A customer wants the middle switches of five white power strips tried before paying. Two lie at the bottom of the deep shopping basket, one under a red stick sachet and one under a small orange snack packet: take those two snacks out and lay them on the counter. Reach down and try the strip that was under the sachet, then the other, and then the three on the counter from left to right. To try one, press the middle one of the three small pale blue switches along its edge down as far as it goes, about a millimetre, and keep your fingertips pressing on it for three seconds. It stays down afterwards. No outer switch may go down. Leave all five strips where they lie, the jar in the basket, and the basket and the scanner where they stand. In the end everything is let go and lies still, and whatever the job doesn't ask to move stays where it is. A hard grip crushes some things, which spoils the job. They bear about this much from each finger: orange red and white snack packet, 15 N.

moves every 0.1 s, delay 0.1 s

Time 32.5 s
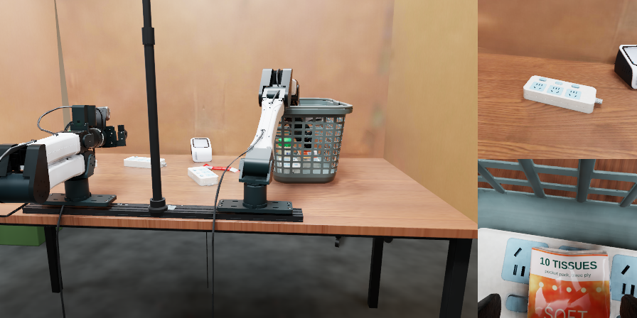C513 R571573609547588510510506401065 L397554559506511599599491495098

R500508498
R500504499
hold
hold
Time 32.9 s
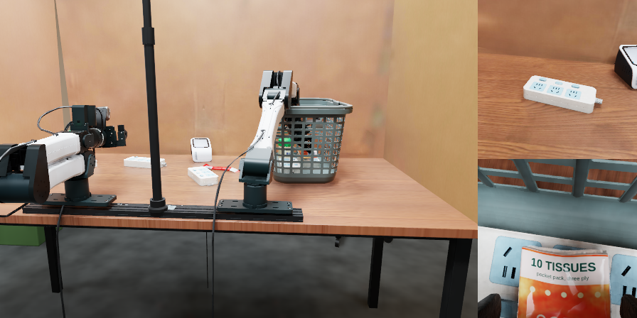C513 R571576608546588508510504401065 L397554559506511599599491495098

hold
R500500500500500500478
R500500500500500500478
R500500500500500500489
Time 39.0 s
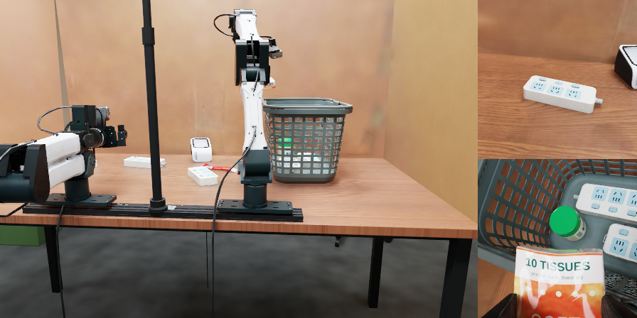C513 R528509595547575546528537411045 L397554559506511599599491495098

R500503501
R500502501
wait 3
R485504498500499500500
R470506495
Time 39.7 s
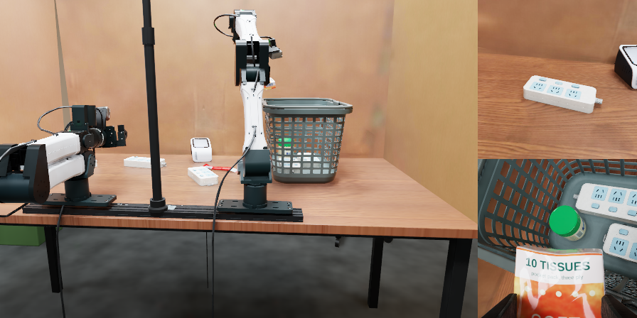C513 R528509595547575546528537411045 L397554559506511599599491495098

R459507492501498500500
R472499491503500500500
R478501490504502500500
R479502488504504500500
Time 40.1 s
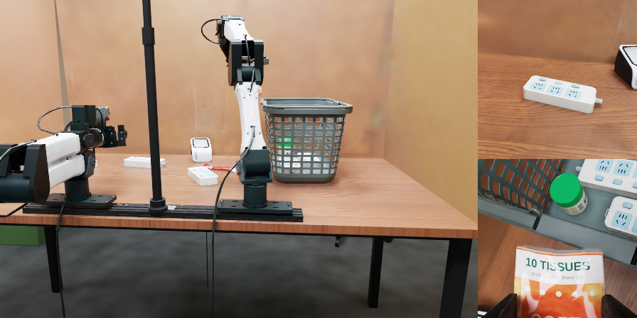C513 R515516595545577545532533411045 L397554559506511599599491495098

R472508486503503501500
R480503489504503501500
R487508490503505501500
R490513490502506501500
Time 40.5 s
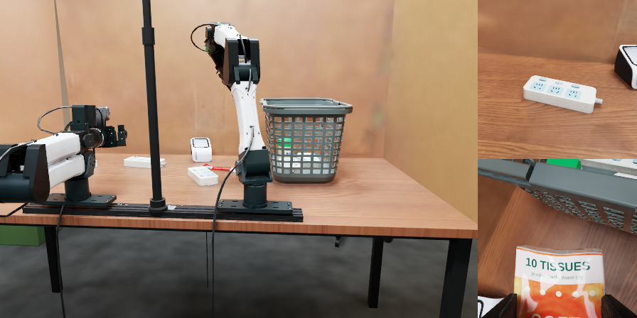C513 R506522593544579543532531410045 L397554559506511599599491495098

R486521490500506501500
R490513492501505501500
R494516493501505501500
R496524494499505501500
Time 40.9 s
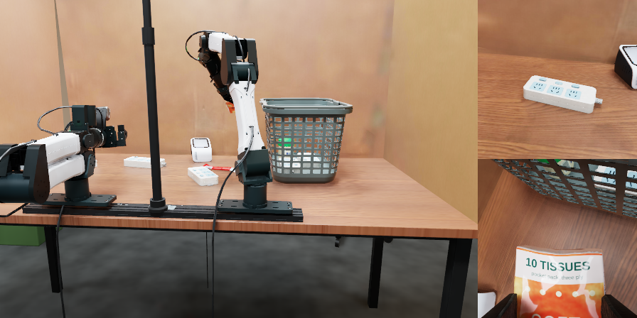C513 R502530591545580539529528408045 L397554559506511599599491495098

R495533492497505500500
R495520493499504501500
R496523494499504501500
R497529495498504502500
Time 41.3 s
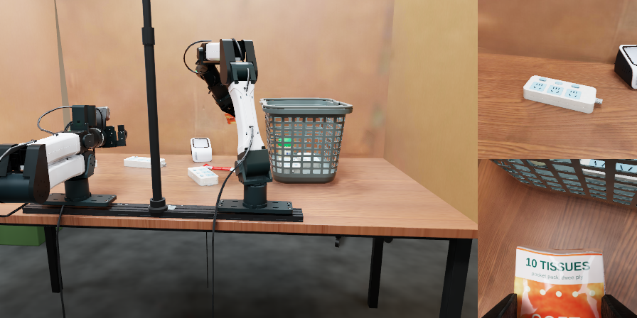C513 R500540590547582534525524406045 L397554559506511599599491495098

R497539493495505502500
R497528493496504501500
R499531494496504501500
R500538495496504502500
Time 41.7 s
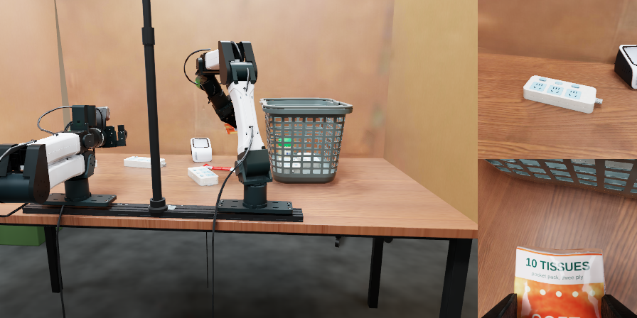C513 R500549589547583529522520405045 L397554559506511599599491495098

R501546493494504502500
R501535493495503501500
R504535493495503501500
R507537495496504502500
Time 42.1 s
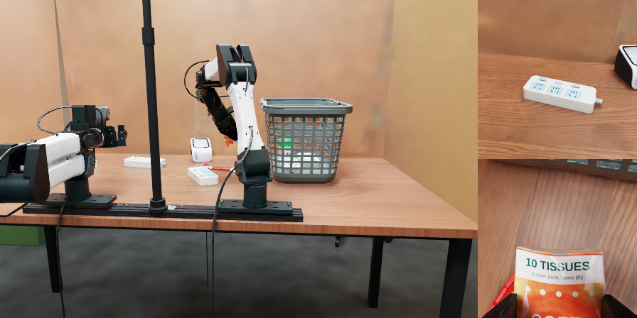C513 R499562588546585524520517403045 L397554559506511599599491495098

R510544493494504502500
R510535493494504501500
R509535492495504501500
R506533495498503501500
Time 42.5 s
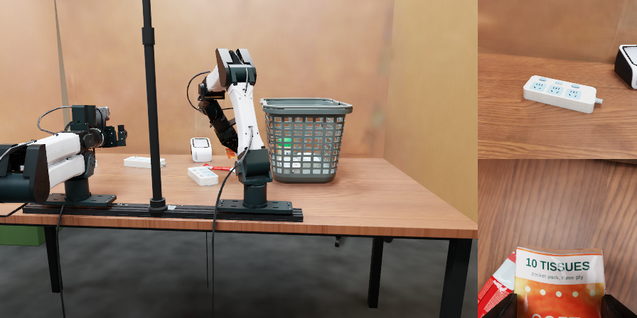C513 R500572587545587520518513402045 L397554559506511599599491495098

R507535493497503500500
R508533492496503500500
R508525493497503500500
R507520494497503500500
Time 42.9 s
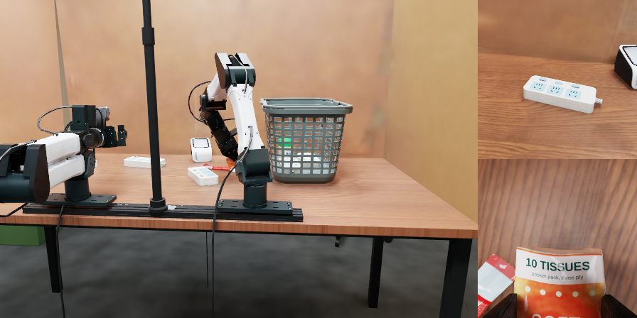C513 R501582586545588518517511402045 L397554559506511599599491495098

R506517494496502499500
R505517493496502499500
R505516493496502499500
R505514494496502499500
